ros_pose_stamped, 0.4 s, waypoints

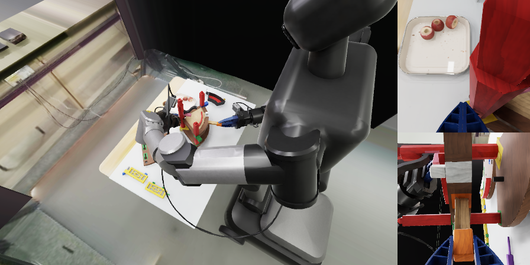R 256 -93 98, 76 65 0, 0 0 -100, 19. L 475 -5 135, 5 -74 -67, -100 -7 0, 0. Camera 104 436 910, 24 -45 -86, -88 -47 0
right_pose: {position: {x: 0.2558, y: -0.0927, z: 0.0981}, orientation: {x: -0.642, y: 0.298, z: -0.295, w: 0.642}}
right_gripper: {position: 0.0187}
left_pose: {position: {x: 0.4749, y: -0.0055, z: 0.1349}, orientation: {x: 0.666, y: -0.624, z: 0.298, w: 0.278}}
left_gripper: {position: 0.0000}

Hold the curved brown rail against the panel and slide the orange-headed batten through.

right_pose: {position: {x: 0.2635, y: -0.0901, z: 0.0978}, orientation: {x: -0.642, y: 0.298, z: -0.295, w: 0.642}}
right_gripper: {position: 0.0000}
left_pose: {position: {x: 0.4745, y: -0.0053, z: 0.1337}, orientation: {x: 0.667, y: -0.624, z: 0.297, w: 0.277}}
